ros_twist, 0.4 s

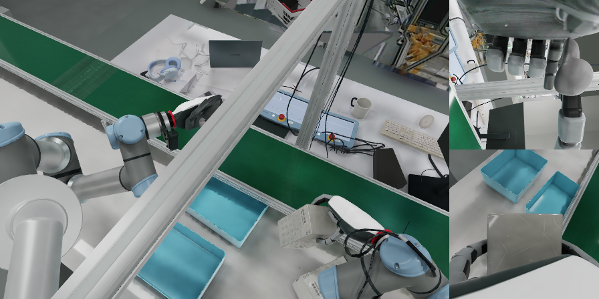R 487 -130 375, -30 59 -75, 80 59 14, 90, tips -28 64 215, -29 176 215, -33 93 138, -54 91 136, -77 93 132. L 568 228 507, 4 -100 0, 100 4 0, 99, tips 5 69 206, 4 189 204, 21 107 131, 41 110 127, 63 116 119. Camera 19 -113 1278, 48 33 -82, 56 -83 0

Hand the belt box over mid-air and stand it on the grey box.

right_twist: {linear: {x: -0.079, y: -0.141, z: -0.009}, angular: {x: -0.43, y: -0.20, z: 0.42}}
right_gripper: {position: 0.043}
right_thumb: {thumb_x: 0.000, thumb_y: 0.000, thumb_z: 0.000}
right_index: {index_x: 0.000, index_y: 0.000, index_z: 0.000}
right_middle: {middle_x: 0.000, middle_y: 0.000, middle_z: 0.000}
right_ring: {ring_x: 0.000, ring_y: 0.000, ring_z: 0.000}
right_little: {little_x: 0.000, little_y: 0.000, little_z: 0.000}
left_twist: {linear: {x: 0.000, y: 0.000, z: 0.000}, angular: {x: 0.00, y: 0.00, z: 0.00}}
left_gripper: {position: 0.106}
left_thumb: {thumb_x: 0.000, thumb_y: 0.000, thumb_z: 0.000}
left_index: {index_x: 0.000, index_y: 0.000, index_z: 0.000}
left_middle: {middle_x: 0.000, middle_y: 0.000, middle_z: 0.000}
left_ring: {ring_x: 0.000, ring_y: 0.000, ring_z: 0.000}
left_little: {little_x: 0.000, little_y: 0.000, little_z: 0.000}
